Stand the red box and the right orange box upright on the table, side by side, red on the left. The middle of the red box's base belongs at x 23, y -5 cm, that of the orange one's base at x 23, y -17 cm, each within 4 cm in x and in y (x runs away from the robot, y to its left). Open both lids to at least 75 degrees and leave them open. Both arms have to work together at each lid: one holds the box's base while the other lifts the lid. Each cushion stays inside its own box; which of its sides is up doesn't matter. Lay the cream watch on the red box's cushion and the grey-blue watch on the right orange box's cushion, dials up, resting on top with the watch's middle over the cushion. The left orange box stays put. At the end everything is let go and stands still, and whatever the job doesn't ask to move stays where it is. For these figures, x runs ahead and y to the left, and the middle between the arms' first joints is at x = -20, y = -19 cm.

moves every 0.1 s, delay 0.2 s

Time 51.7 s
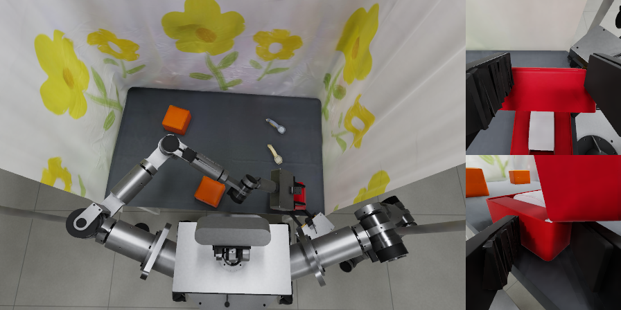C573 R565821290438514577578500563044e654766267 L568788297571570496494500400050e449719326

L487496506500500498500
L490497504
L491501504499500498500
L490503506499500496500
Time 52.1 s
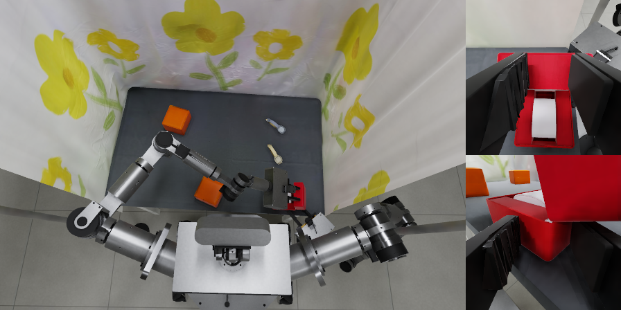C573 R565821290438514577578500563044e654766267 L563787298573568496494500400033e443722330

L488505506500500496500
L487505506500500497500
L488505506499499497500e482511505
L489504506499499497500
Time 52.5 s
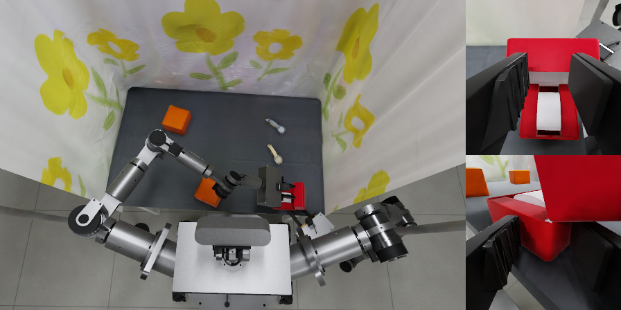C573 R565821290438514577578500563044e654766267 L558789300576565495493500400032e436727332

L493503504
L498506504500500499500
L501510506500500498500
L501512507500500498500
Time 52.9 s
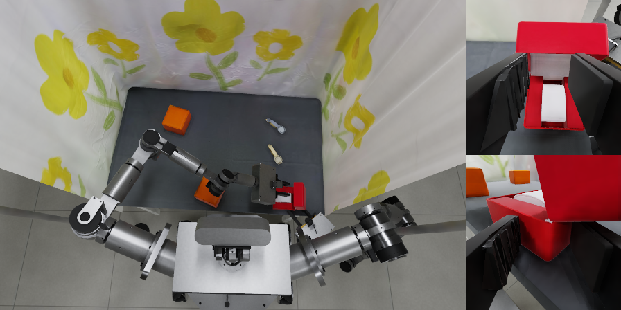C573 R565821290438514577578500563044e654766267 L555790303579562495494499400032e430732334

L501512507500500498500
L501511507500500498500
L501510506500500498500
L501509505
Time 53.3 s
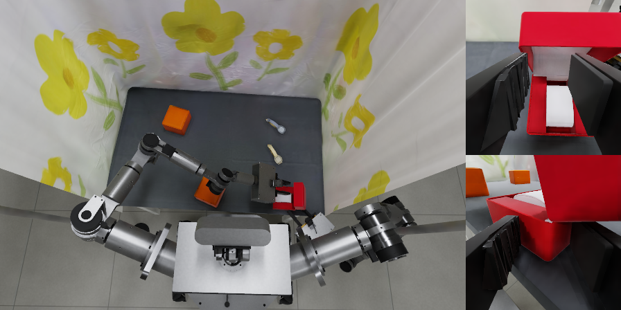C573 R565821290438514577578500563044e654766267 L556794305581559495494499400032e428736333

L501508504500499499500
L501507504
L501507504500500499500
L502506503
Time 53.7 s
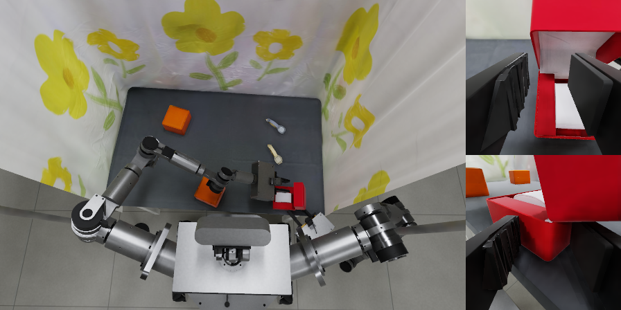C573 R565821290438514577578500563044e654766267 L556798308582557496495500400032e427741332

L502506503500500499500
L501505503
L501504502
L501503502500500499500
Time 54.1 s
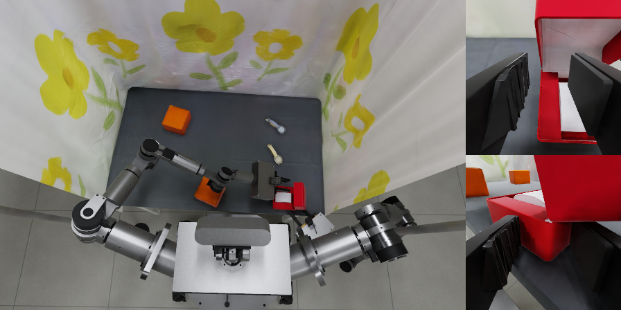C573 R565821290438514577578500563044e654766267 L557801309583556495495500400032e426743330

L501503502
L500504501
L501503502
L501502502500500499500
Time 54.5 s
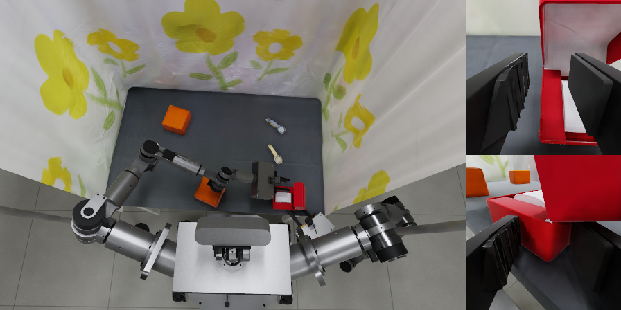C573 R565821290438514577578500563044e654766267 L557803310583555495495500400032e426745330

L501502501
L500502501
L501502501
L501502501
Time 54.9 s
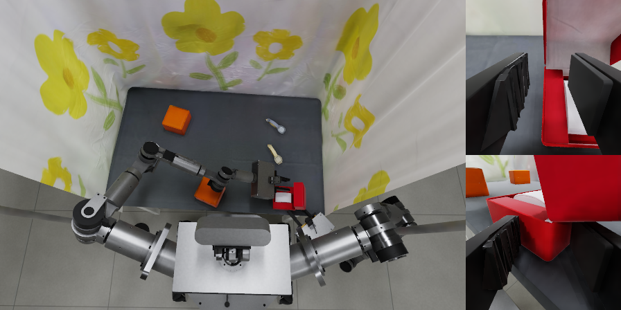C573 R565821290438514577578500563044e654766267 L557803310584555495495500400032e426746329

L500502501
L500502501
L501502502500500499500
L501502502
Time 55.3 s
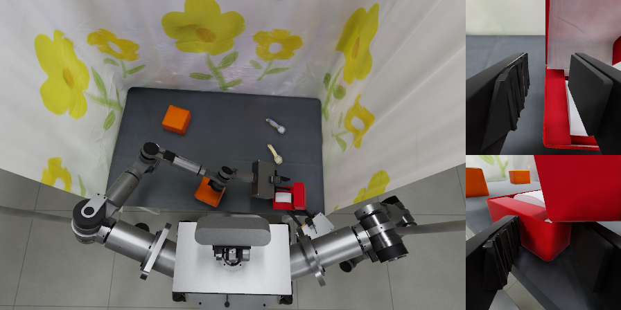C573 R565821290438514577578500563044e654766267 L558804311584554495495500400032e426747329

L500502501
L501501501
L501501501
hold
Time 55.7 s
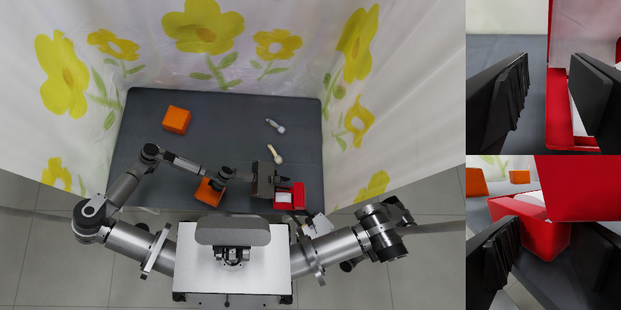C573 R565821290438514577578500563044e654766267 L558805311584554495495500400032e425748328

hold
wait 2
L506499500
L512498500
L513497499
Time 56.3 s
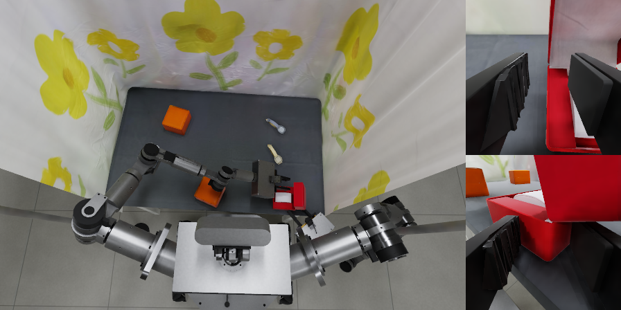C573 R565821290438514577578500563044e654766267 L558805312584554495495500400032e426747328

L512497499
L510498499
L506499499
L506499500
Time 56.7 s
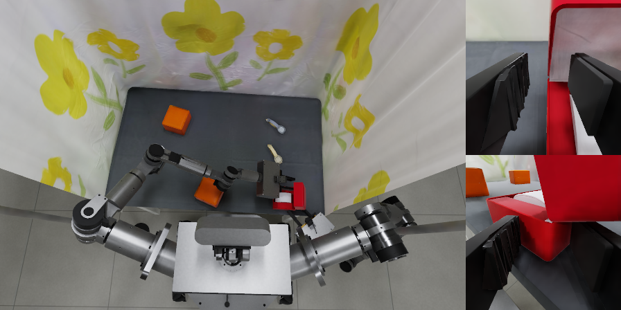C573 R565821290438514577578500563044e654766267 L563804311584554495494500400032e431746327

L508499500
L508499500
L507499500
L506499499
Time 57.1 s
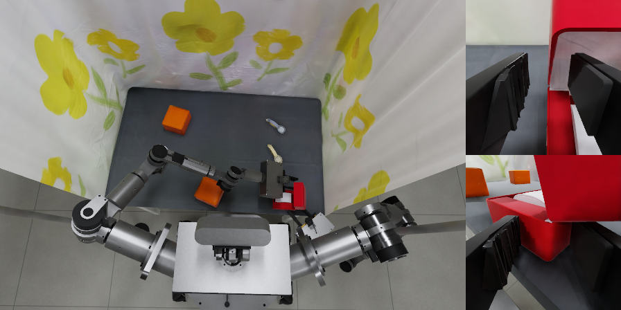C573 R565821290438514577578500563044e654766267 L566804311584554495494500400032e434745326

L506499499
L505499500
L504499500
L504499500
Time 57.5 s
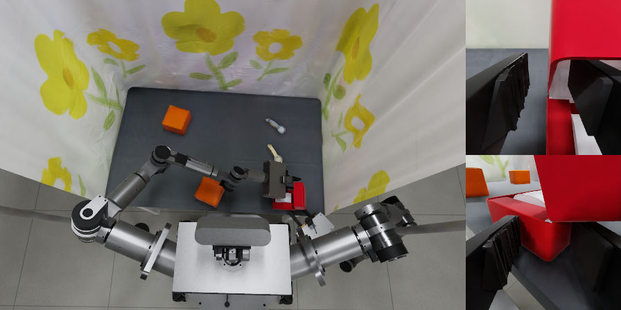C573 R565821290438514577578500563044e654766267 L569803311584554495494500400032e437744325

L504499500
L503500500
L503500500
L503500500
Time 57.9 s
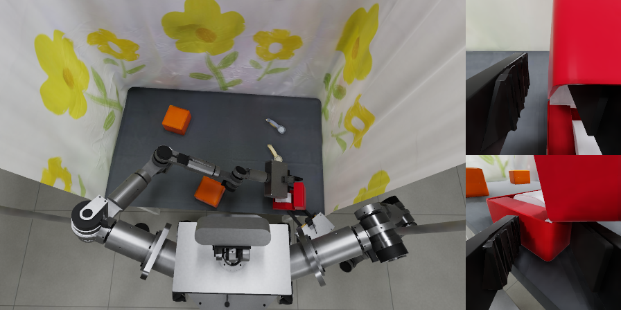C573 R565821290438514577578500563044e654766267 L571803311584554495494501400032e439743324

L502499500
L502500499
L502500499
L502500500
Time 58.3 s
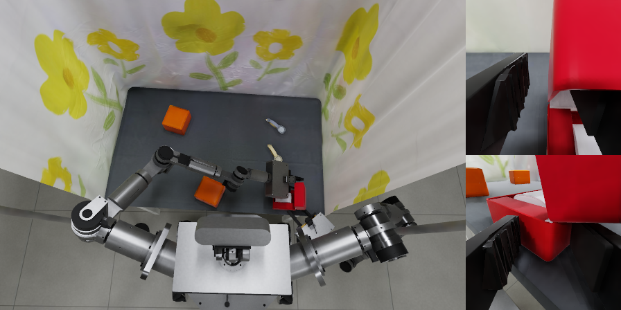C573 R565821290438514577578500563044e654766267 L572803311584554495494501400032e440742324

L503500500
L502500500
L502500500
L502501500
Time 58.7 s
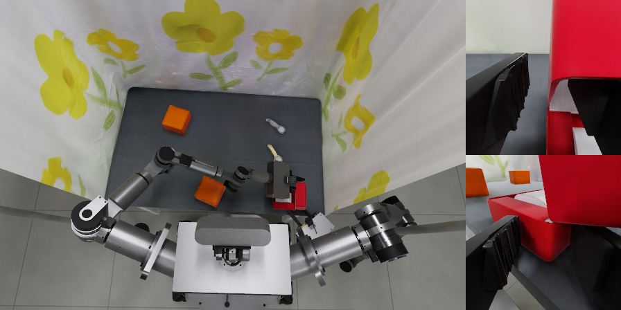C573 R565821290438514577578500563044e654766267 L573803311584554495494501400032e441742323

L502501500
L502501500
L502501500
hold
